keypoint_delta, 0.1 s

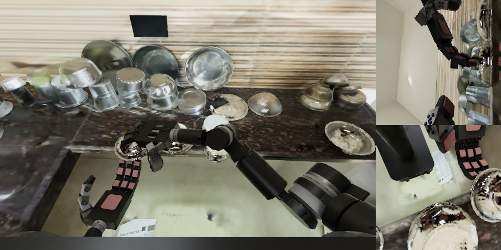R -143 623 363, -66 52 -55, -25 54 81, 116, tips -34 85 168, 65 207 224, 69 233 197, 62 254 167. L -325 632 312, -68 -13 72, -73 -1 -69, 117, tips -33 -91 164, 57 -218 211, 52 -243 185, 48 -261 153. Base. Camera 685, 0 75 66, 100 1 0

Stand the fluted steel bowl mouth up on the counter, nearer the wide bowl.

R501500489500502503502497496t500500501i501500500m500500500r500500500 L500495503497500496504500503t500500500i501500500m500500500r501500500 B500500500
